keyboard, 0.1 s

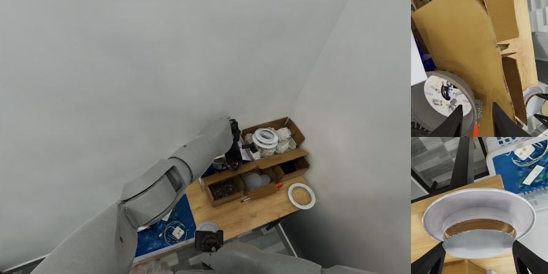R 16 966 144, -3 92 40, -100 -4 1, 68. L 135 829 404, 21 91 -36, 3 -37 -93, 29. Base. Camera 998, 0 83 56, 100 0 0

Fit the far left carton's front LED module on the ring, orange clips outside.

R> x10 L> f1 x29
